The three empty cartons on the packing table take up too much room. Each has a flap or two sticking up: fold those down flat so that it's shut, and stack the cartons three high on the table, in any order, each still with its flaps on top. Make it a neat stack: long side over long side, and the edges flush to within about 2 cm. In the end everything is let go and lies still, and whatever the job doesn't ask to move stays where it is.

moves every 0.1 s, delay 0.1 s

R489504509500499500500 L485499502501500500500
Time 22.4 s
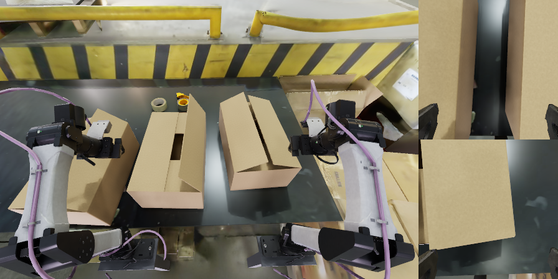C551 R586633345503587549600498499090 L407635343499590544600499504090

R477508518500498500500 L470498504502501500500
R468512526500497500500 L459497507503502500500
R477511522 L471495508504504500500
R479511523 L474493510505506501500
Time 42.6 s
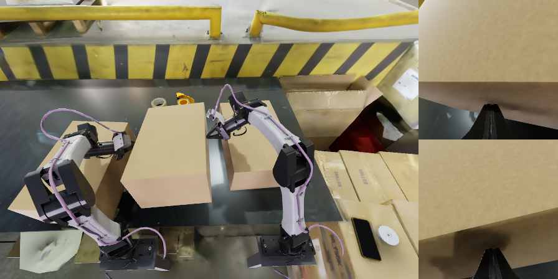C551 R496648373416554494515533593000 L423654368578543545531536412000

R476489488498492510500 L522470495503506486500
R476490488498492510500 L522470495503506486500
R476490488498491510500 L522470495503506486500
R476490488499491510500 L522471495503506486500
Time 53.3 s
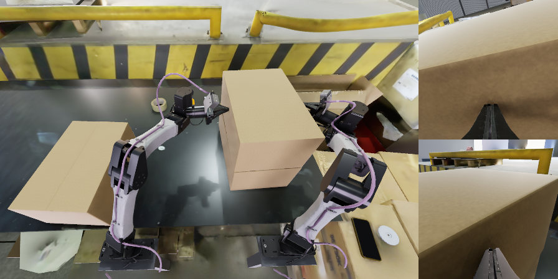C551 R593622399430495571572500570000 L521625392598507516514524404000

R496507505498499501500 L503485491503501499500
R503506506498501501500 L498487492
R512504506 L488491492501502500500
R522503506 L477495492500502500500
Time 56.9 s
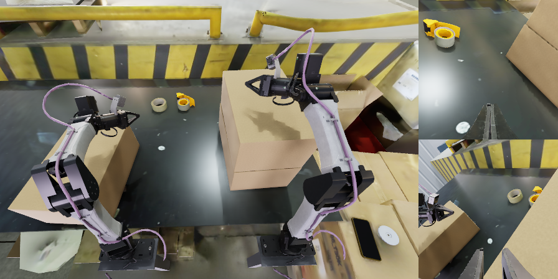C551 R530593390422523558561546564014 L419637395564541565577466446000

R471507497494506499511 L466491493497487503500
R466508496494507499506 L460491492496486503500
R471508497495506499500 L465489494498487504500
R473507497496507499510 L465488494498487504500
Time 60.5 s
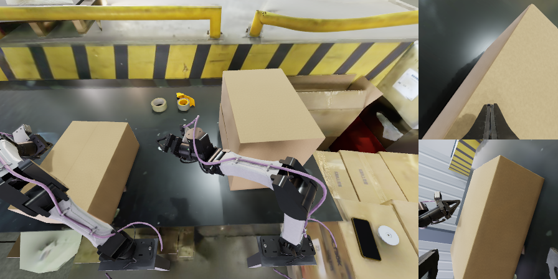C551 R450644358416527547542587525088 L323655367493573568577461550000

R486529499497499514500 L474505487495490502500
R487536498496498516500 L472504487495490503500
R489529499498499512500 L476503489496491503500
R493530497498498513500 L478502490496492503500
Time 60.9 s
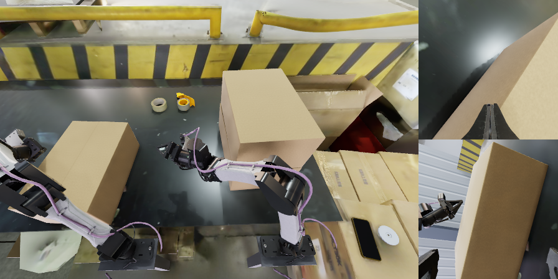C551 R447656357412522543533592520088 L317658364489575565573462556000

R496527496498498515500 L481501491496493503500
R497530495497498516500 L481500493497493504500
R497528497498499513500 L483499493497494503500
R499523497498499512500 L485499494497494503500
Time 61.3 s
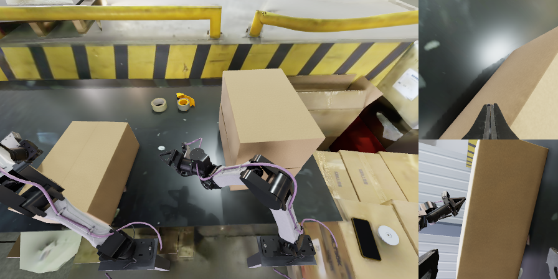C551 R447667354409515539523596516088 L313660362487576563571463560000

R501514497500499512500 L487499496497495503500
R502513496500499511500 L489499496498496503500
R503516497500500509500 L490498497498496504500
R503516499500501507500 L489498497498496504500
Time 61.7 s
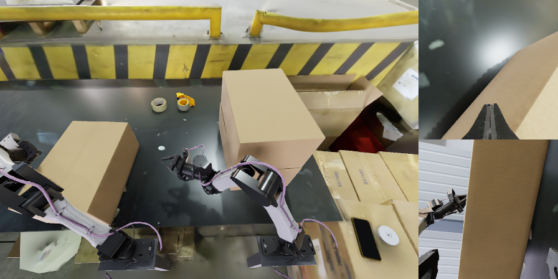C551 R446672352407508536514598513088 L312660361486577562570463561000

R503514500501501506500 L489498497498496504500
R503514500501501506500 L489498497498496504500
R503515500501501505500 L489498497498496504500
R503517501500502504500 L489498497498496504500
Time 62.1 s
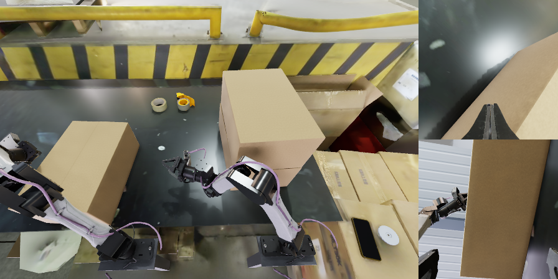C551 R447674351406504535509599512088 L312660361485577562569463562000

R504517501500502504500 L489498497498496504500
R503514502500502503500 L489498497498497504500
R503511502501502502500 L489498497498497504500
R503510503 L490498497498497504500
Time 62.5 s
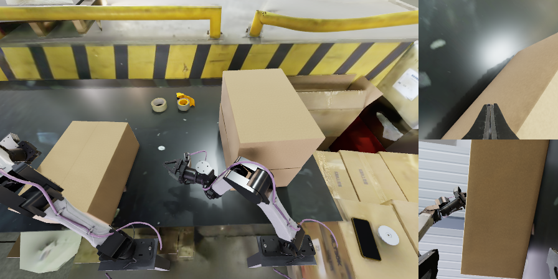C551 R447676350406502534506599511088 L312660361485577562569463562000

R503510503501503501500 L490497498498497504500
R503511503501503501500 L490497498498497504500
R502511503 L490497498498497504500
R502512503 L490497498498497504500
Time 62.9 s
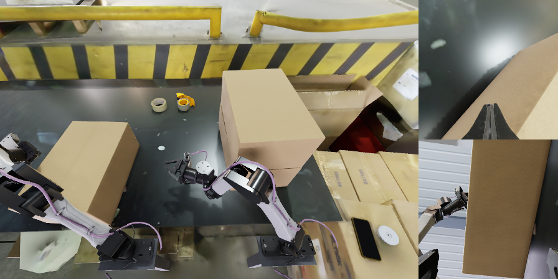C551 R447675350406501534505599511088 L312661361485577562569463562000

R502512503 L490497498498497504500
R502512503 L491497498499497503500
R502512503 L494498499499498502500
R502513503501503500500 L496498499
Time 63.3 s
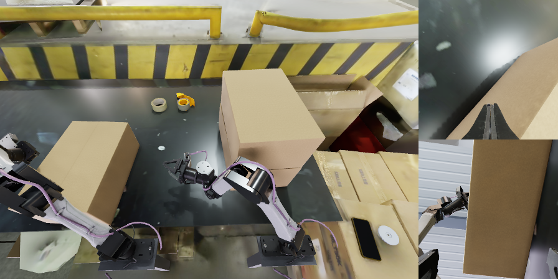C551 R447675350406501534505599511088 L310660360482578560569466564000

R502513503 L497499500
R502511503 L498499500
R502508503
R502507503
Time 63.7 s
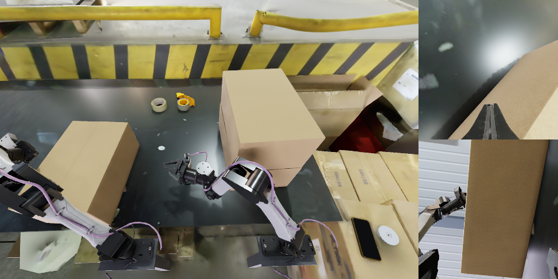C551 R447677350406501534505599511088 L309660360482578560569467564000

R502507503
R502507503
R502507503
R501507502
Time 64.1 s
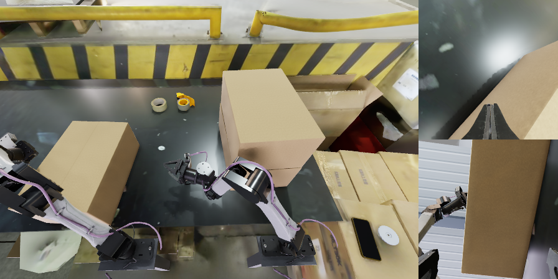C551 R447677350406500534504599511088 L309660360481578560569467565000

R501506503
R501506503
R501506503
R501505503
R501505503
R501505502
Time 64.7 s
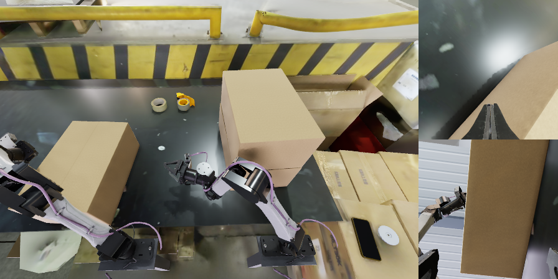C551 R447677350406500534504599511088 L309660360481578560569467565000

R501503502
R501503502
R501503502
R501504502
R501503502
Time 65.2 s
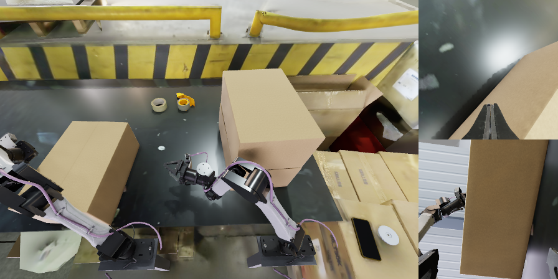C551 R447678350406500534504599511088 L309660360481578560569467565000

R500502501
R500502501
R500502501
R500502501 L501511500498502498500
R500502501 L502522500495504495500
R500502501 L505531499493505493500
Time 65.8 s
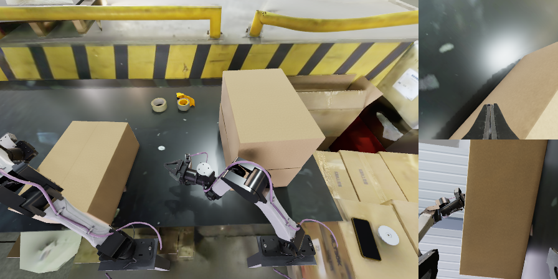C551 R447678350406500535504599511088 L309661360482578560569467565000

L509536498492506492500
L515527497493505493500
L517514499496505496500
L519503501498504498500
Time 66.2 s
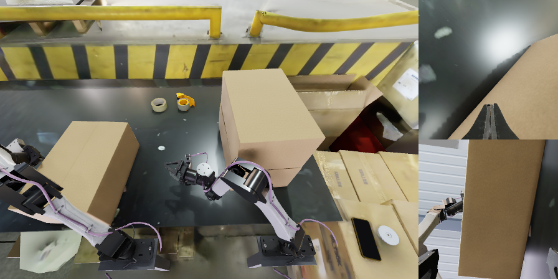C551 R448678351407501536505599511088 L310670360489583555568466565000

L522501501499504498500
L528497502499504498500
L536497503499505496500
L543496504499505494500
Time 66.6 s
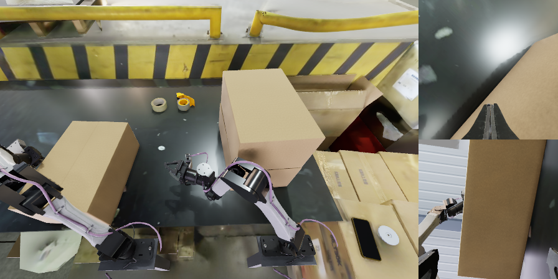C551 R448678351407500536505599512088 L310671359487582556569467564000

L549496505498506493500
L554498505498506492500
L558499504499505493500
L560500503499504493500
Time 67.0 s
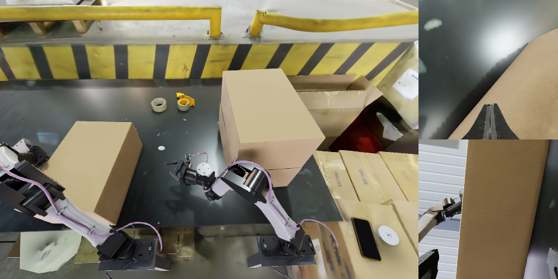C551 R448678351407500536505599512088 L317670360489582556570467563000

L561502502499504493500
L559503502498504493500
L559506501498503493500
L560507500497503493500
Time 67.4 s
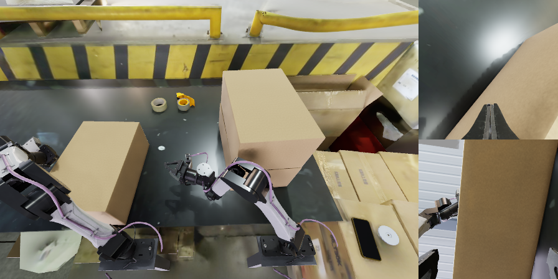C551 R448678351407500536505599512088 L329668360488581557571467562000

L562510498497503492500
L563512497496503491500
L563514496496503490500
L564516495495503490500
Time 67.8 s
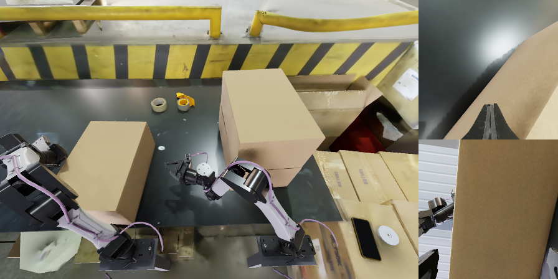C551 R448678351407500536505599512088 L339666360487580559572467561000

L564518494494503490500
L563519493494503489500
L561520492493503488500
L548522491493502489500
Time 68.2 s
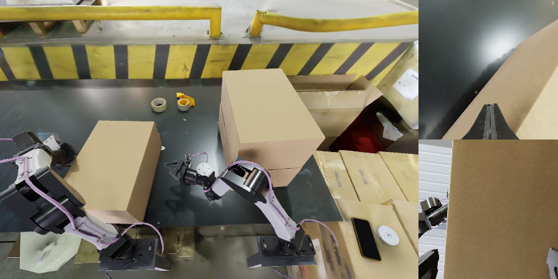C551 R448678351407500536505599512088 L350664361485579560573467560000

L538524490492502490500
L521525489492501491500
L508525488492500492500
L510527487493502486500
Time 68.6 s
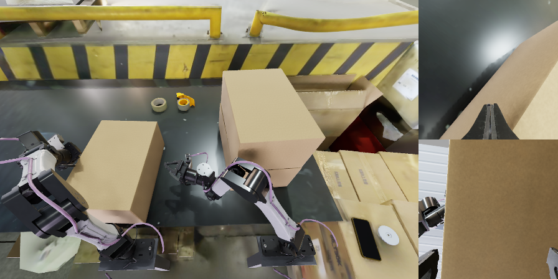C551 R448678351407500536505599512088 L353664361484578560572467561000

L513530486495505479500
L518529485498507473500
L524525486500509471500
L528521488503511470500
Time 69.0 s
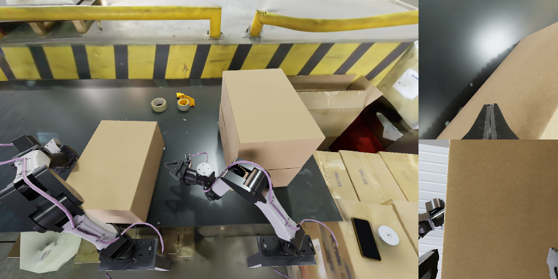C551 R448678351407500536505599512088 L350668359495580560567458561000

L530517490504511470500
L531516490506511469500
L531512491507510470500
R498501500 L531509492508509470500
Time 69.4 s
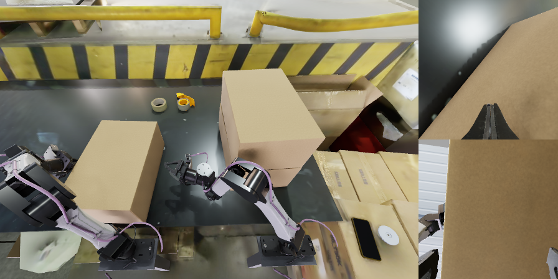C551 R448678351407500536505599512088 L352672357517575564559440555000

R497502500 L530507493509509470500
R493503500 L529504494511508470500
R491503501 L528502495512507471500
R488503501 L525497497513504472500
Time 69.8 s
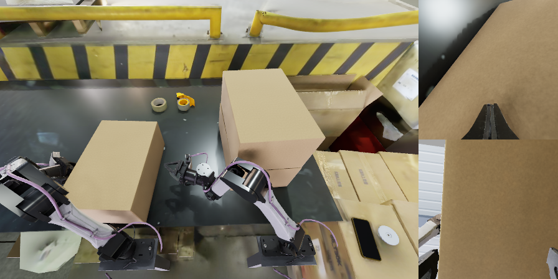C551 R447679351407501536505599512088 L356677355538564567544424548000

R487504500 L521492499514503475500
R489505499 L518489500512502480500
R491506500 L517489500512501480500
R491506500 L518490500511500479500
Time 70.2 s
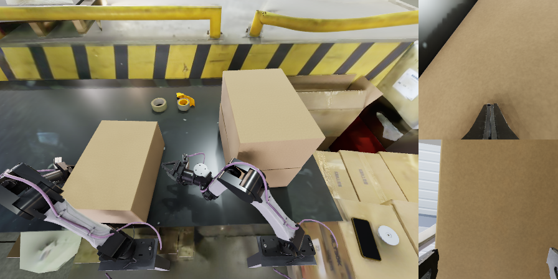C551 R444680351406499535504599512088 L358678354550549571529413540000

R491506500 L518491500510499478500
R491507500 L519493501510498475500
R492507499 L519494501510497473500
R494506500 L518493501507498478500
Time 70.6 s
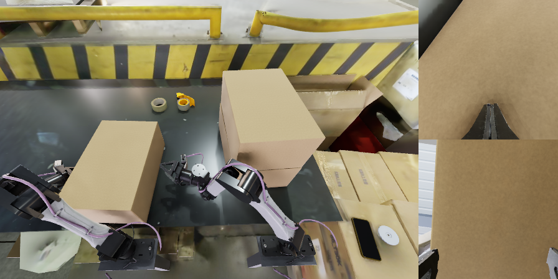C551 R442681352407498536503599513088 L358678354555534576515406531000

R496506500 L517492501504499483500
R497505500 L516490500501500489500
R497505499 L514490500500500491500
R497504499 L513491501500500491500
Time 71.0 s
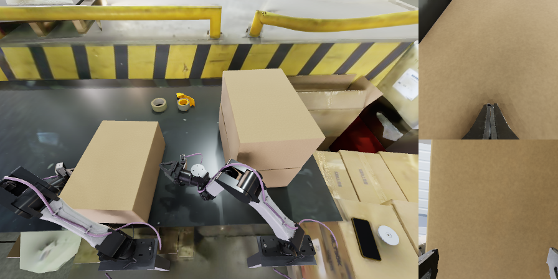C551 R441681352407498536503599513088 L359678354557526578506404527000

R497504499 L513491501500500491500
R497504499 L513491501500500491500
R497504499 L513491501500500491500
R498504499 L513491501500500491500
R498504499 L513491501499500491500
R498503499 L511493500499500492500
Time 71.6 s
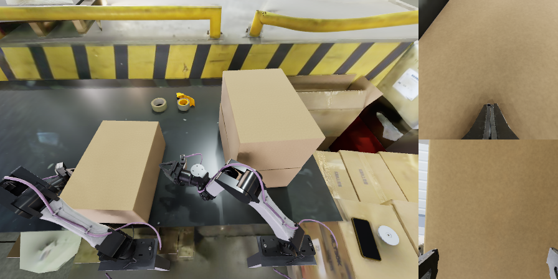C551 R441681352407499536504599513088 L360677354557524578505404526000

R498503500 L508495500499500494500
R498503500 L506496499499500496500
R498502500 L505497499499500496500
R498502500 L505497499499500496500
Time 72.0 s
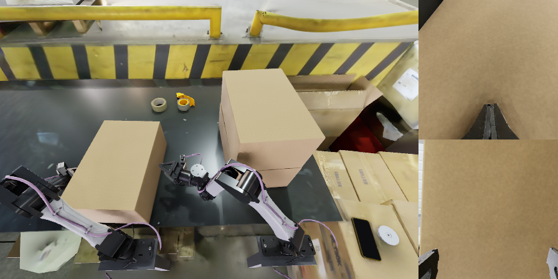C551 R441682352407499536504599512088 L361677354558522578501404527000

R499503500 L505497499499500497500
R499503499 L504498499499500497500
R499503499 L504498499499500497500
R499503499 L504498499499500497500
R499503499 L504498499499500497500
R499503499 L504498499499500497500
R499503499 L504498499499500497500
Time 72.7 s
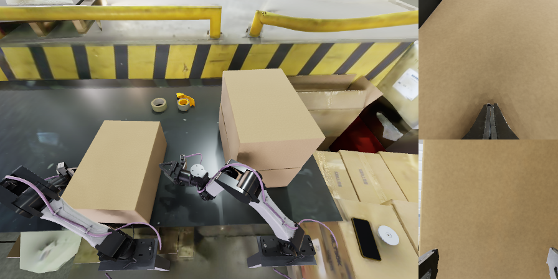C551 R441682352407499536504599512088 L362676354558522578501404526000

R499502500 L504499499499500497500
L503499500
L503499500
L503499500
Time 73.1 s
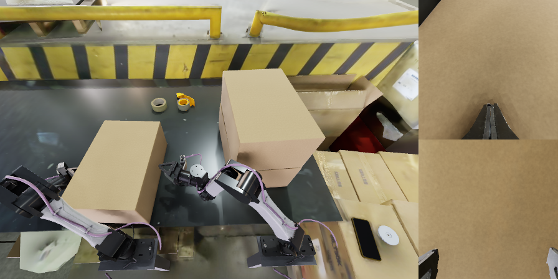C551 R441682352407500536505599512088 L362676354558522579500404526000

L503499500
L503499500
R494501504 L501498503
R488502507 L500497506501499498500
R484504510 L498497508502499498500
R484506510 L496497510503499499500
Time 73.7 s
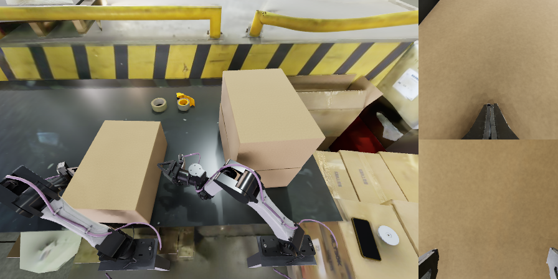C551 R438682353407499536504599512088 L362676355558521579499403526000

R485506507 L496498509503499500500
R487506504 L497499508
R489504501 L499500505
R490503499 L501501503
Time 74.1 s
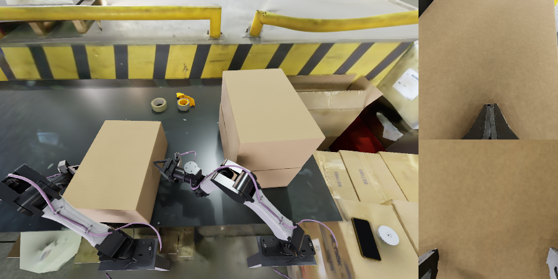C551 R433683356407499536504599512088 L362674357558518579497403524000

R491501495499499499500 L503502502499500500500
R492500492499497499500 L506503500497502500500
R492498487499496500500 L509504500495504500500
R491496485500495500500 L511505499494505500500
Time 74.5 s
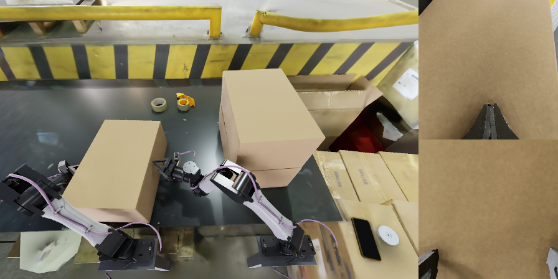C551 R433683357407499537504599512088 L362675358557515581495403522000

R490494483500494501500 L513505499493505499500
R489492482500494501500 L515506499493506498500
R488490480501493501500 L516506499492506498500
R487488478501493502500 L518506499491507497500
R486486477501492502500 L520507499491507496500
R485484475501491503500 L522508499490508496500
R485483475502491503500 L522508499490508496500
R485483475502491503500 L522508499490508496500
R485483475501491503500 L522507499490508496500
R485484475501491503500 L522507499490508496500
R485484475501491503500 L522507499490508496500
R485484475502491503500 L522508499490508496500
R485483475502491503500 L522508499490508496500
R485483475501492503500 L522508499490508496500
R485484475501492503500 L522507499490508496500
R489465480503494506500 L525497499491507495500
R493447485504496509500 L528487500491506494500
R496443488504497509500 L532481499490506493500
R499439489503498508500 L535474499490507493500
R500436485503497507500 L537467499490507494500
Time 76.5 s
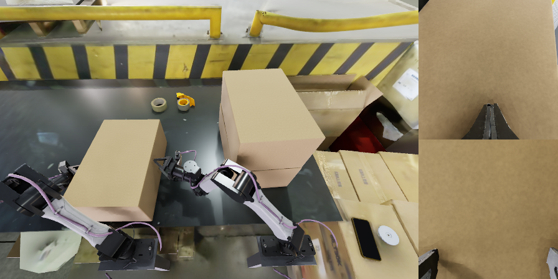C551 R434681360409498541503599512089 L363673357557515581493403523000

R501435481503496507500 L538463499490507494500
R500436478503494507500 L537462496490506493500
R500438475504493507500 L536462496490505494500
R497441471504491506500 L534466496491505494500
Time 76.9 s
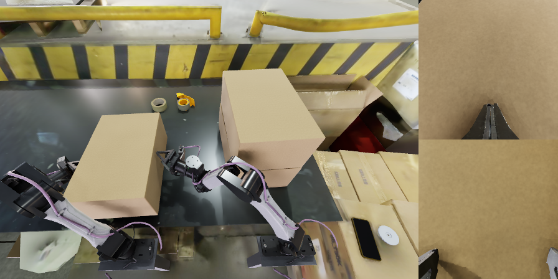C551 R438672363412497547503599511089 L368664357558517580494403525000

R496444469505490506500 L531470497492504494500
R492449466506488506500 L527475498493504495500
R490453464506487507500 L525480499494504495500
R489458464506487507500 L523485499494504495500
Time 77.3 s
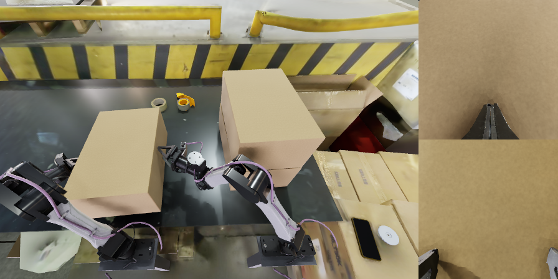C551 R441665364413496550502599511089 L371658356558518580493404526000

R488461464506487507500 L523488500494504495500
R488461464506487507500 L522489500495504495500
R488461464506487507500 L522488500495504496500
R487461463506487507500 L521488500496505497500
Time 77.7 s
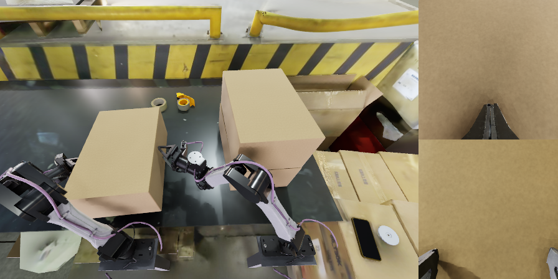C551 R441665365413496550502599511089 L371657356558518580492404528000

R487460463506487507500 L521487500496505497500
R487460463506487507500 L521487500496505497500
R487461463506486507500 L521487501496504497500
R487461462506486507500 L521487501496504497500
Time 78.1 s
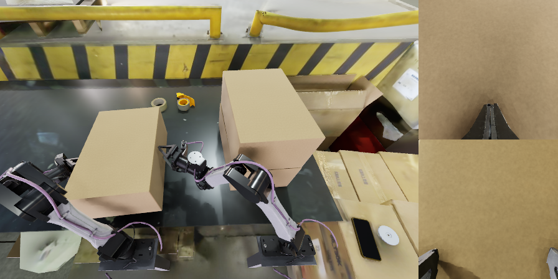C551 R441665365414496551502599511089 L371657356558518579492404528000

R486461462506486507500 L520487501496504497500
R488458463506486507500 L522486500496504497500
R489456464506487507500 L523484500495504497500
R492454466506488506500 L526480499494504496500
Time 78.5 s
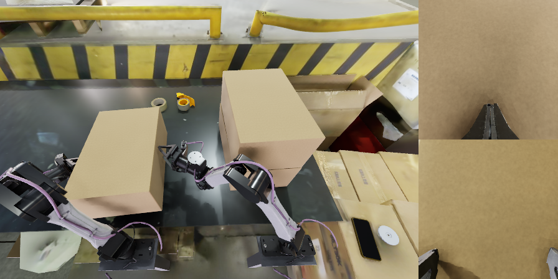C551 R442665365414496551502599510089 L371657356558518580491404528000

R495451468505489506500 L528476498494504496500
R498448470505490506500 L531472497493504496500
R500447471504491506500 L533469496492503495500
R502442473504492506500 L533462495492502495500
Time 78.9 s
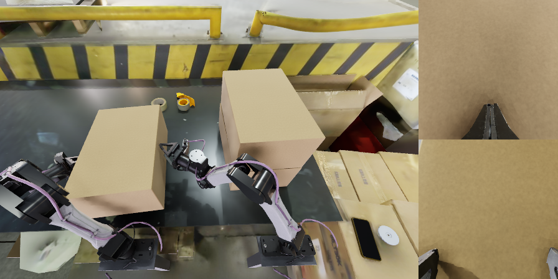C551 R444661366415496552502599510089 L374653355558520579491405530000

R503439473504492505500 L533457495493501496500
R502433473504493506500 L532451497495501496500
R501429474504493506500 L531447498496500496500
R499428476504493506500 L530442500497499495500
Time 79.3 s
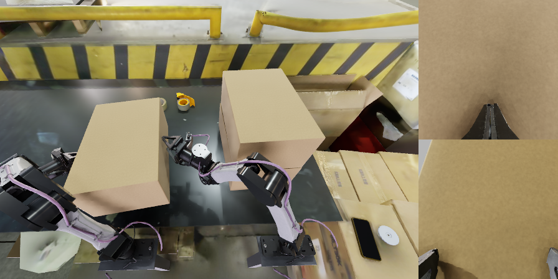C551 R449650368418495557501600510089 L379643353557523579490407534000

R497426477503493505500 L528436502498499495500
R493420481503494505500 L526427505500498497500
R489433478504492505500 L522441505502499497500
R489434479504492504500 L523438505503500497500
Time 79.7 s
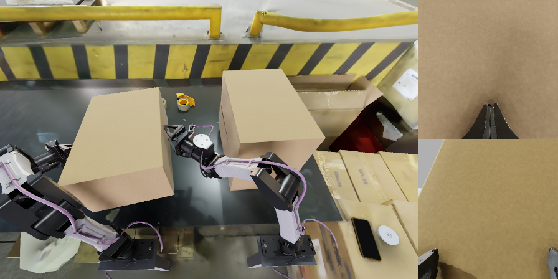C551 R452636372423495563501600509089 L383629354555525580488408538000

R489432479503492504500 L524434508504501497500
R489421482503493504500 L525422512507502499500
R489431476504491504500 L525433508508502500500
R492428472505488503500 L527431509510504500500
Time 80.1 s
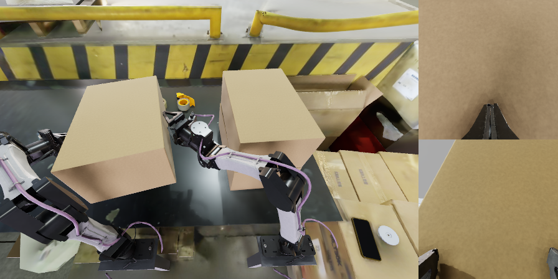C551 R453623378428495569500600507089 L385616357553526581485409539000

R492425468505485503500 L528432512510505500500
R490435465506484503500 L525441511510506501500
R496430461506482503500 L531434513513509503500
R492445455506481503500 L527450508511508502500
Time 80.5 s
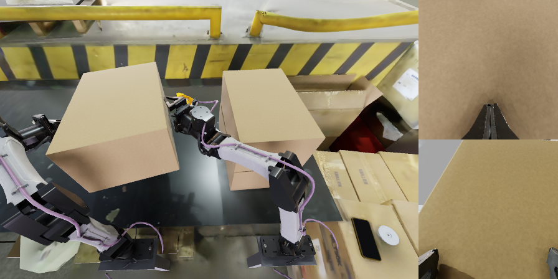C551 R456611383431495572501600507089 L388604361553525581484409538000

R496435456506480502500 L533440510514510504500
R491445454507479502500 L529450506513510504500
R501436453507477502500 L538438508517513507500
R496446450507477503500 L534448504516512506500
